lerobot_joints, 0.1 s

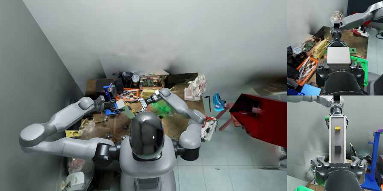R joints -23 67 -32 61 45 14 -78, 411 89 241, -34 94 -7, 94 34 0, 92. L joints 87 20 -29 -120 -73 9 32, 388 156 334, 25 -71 -66, -94 -34 0, 65. Camera -193 9 1502, 49 -1 -87, -6 -100 -2
{"right_j1.pos": -23.0, "right_j2.pos": 66.8, "right_j3.pos": -32.2, "right_j4.pos": 60.9, "right_j5.pos": 45.3, "right_j6.pos": 14.3, "right_j7.pos": -78.0, "right_grip.pos": 91, "left_j1.pos": 86.9, "left_j2.pos": 19.7, "left_j3.pos": -28.6, "left_j4.pos": -120.4, "left_j5.pos": -73.0, "left_j6.pos": 8.6, "left_j7.pos": 31.6, "left_grip.pos": 64}

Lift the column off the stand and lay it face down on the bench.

{"right_j1.pos": -23.0, "right_j2.pos": 67.6, "right_j3.pos": -33.2, "right_j4.pos": 61.8, "right_j5.pos": 44.8, "right_j6.pos": 14.0, "right_j7.pos": -76.0, "right_grip.pos": 91, "left_j1.pos": 86.9, "left_j2.pos": 19.7, "left_j3.pos": -28.6, "left_j4.pos": -120.4, "left_j5.pos": -73.0, "left_j6.pos": 8.6, "left_j7.pos": 31.6, "left_grip.pos": 24}
